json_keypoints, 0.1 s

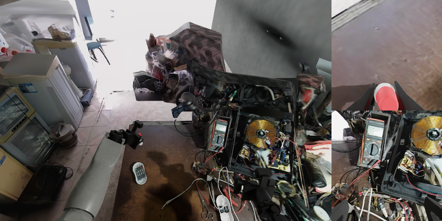R 439 -260 191, 92 -4 -40, -4 -100 1, 89. L 709 208 53, 51 -43 -75, -63 -78 2, 24. Base. Camera 156 62 827, 71 0 -70, 0 -100 0
{"right": {"points": [329.2, -254.6, 238.8, 441.4, -204.9, 190.5, 437.0, -314.2, 191.7]}, "left": {"points": [647.8, 259.6, 142.4, 695.1, 191.3, 53.2, 722.5, 225.1, 52.5]}, "base": [0.0, 0.0, 0.000]}

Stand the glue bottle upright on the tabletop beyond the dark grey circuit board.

{"right": {"points": [329.2, -254.6, 238.7, 441.4, -204.9, 190.3, 437.0, -314.2, 191.6]}, "left": {"points": [647.7, 259.9, 136.9, 702.6, 200.6, 47.7, 715.4, 216.4, 47.4]}, "base": [0.0, -0.1, 0.000]}
